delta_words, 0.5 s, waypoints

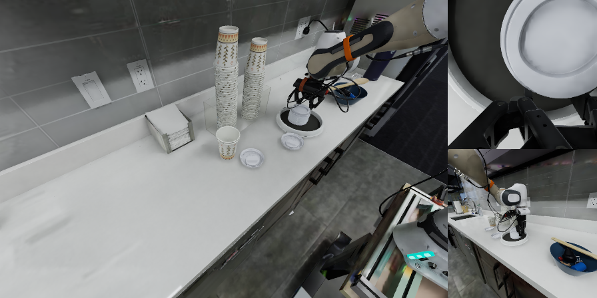R 406 537 767, -1 100 -3, -78 1 62, 45. Camera 579, 0 74 68, 100 0 0

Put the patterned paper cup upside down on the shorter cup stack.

R right 3 up 50 near 6 tipaway 2 cw 1 open 5
